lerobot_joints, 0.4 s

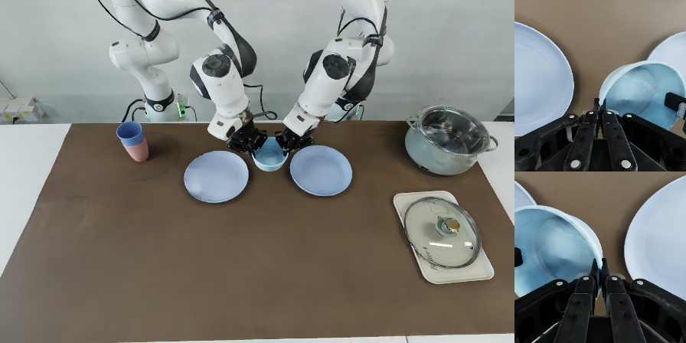R joints 18 1 19 -123 15 133 25, 429 -16 145, -2 25 -97, 7 -96 -25, 3. L joints -5 -8 -31 -130 -22 128 -23, 423 95 144, -4 -24 -97, 9 -97 24, 4. Camera 1043 -36 899, -58 4 -81, 3 100 2
{"right_j1.pos": 18.0, "right_j2.pos": 0.8, "right_j3.pos": 19.1, "right_j4.pos": -123.5, "right_j5.pos": 14.9, "right_j6.pos": 132.7, "right_j7.pos": 25.2, "right_grip.pos": 4, "left_j1.pos": -4.9, "left_j2.pos": -7.9, "left_j3.pos": -30.5, "left_j4.pos": -130.2, "left_j5.pos": -22.1, "left_j6.pos": 128.1, "left_j7.pos": -22.9, "left_grip.pos": 4}

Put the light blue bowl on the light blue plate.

{"right_j1.pos": 18.0, "right_j2.pos": 0.8, "right_j3.pos": 19.0, "right_j4.pos": -123.4, "right_j5.pos": 14.9, "right_j6.pos": 132.7, "right_j7.pos": 25.2, "right_grip.pos": 25, "left_j1.pos": -4.9, "left_j2.pos": -7.8, "left_j3.pos": -30.4, "left_j4.pos": -130.2, "left_j5.pos": -22.6, "left_j6.pos": 128.2, "left_j7.pos": -22.8, "left_grip.pos": 0}
